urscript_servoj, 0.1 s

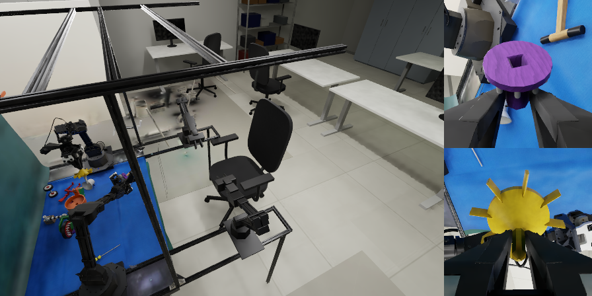R joints 2 18 -52 1 103 100, -19 1 401, -4 33 -94, -16 -93 -32, 9. L joints -24 21 15 110 22 -56, -154 -91 155, 8 -92 -39, -40 33 -86, 18. Camera -346 1033 1182, -32 -70 -63, -91 42 0
servoj([0.0340, 0.3166, -0.8991, 0.0219, 1.7958, 1.7507]) # right
rq_move(219) # right
servoj([-0.4201, 0.3672, 0.2680, 1.9229, 0.3866, -0.9836]) # left
rq_move(187) # left

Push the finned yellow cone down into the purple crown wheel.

servoj([-0.0337, 0.3559, -0.9145, 0.0069, 1.8501, 1.7643]) # right
rq_move(255) # right
servoj([-0.4118, 0.3868, 0.2132, 1.9009, 0.4764, -1.0511]) # left
rq_move(255) # left
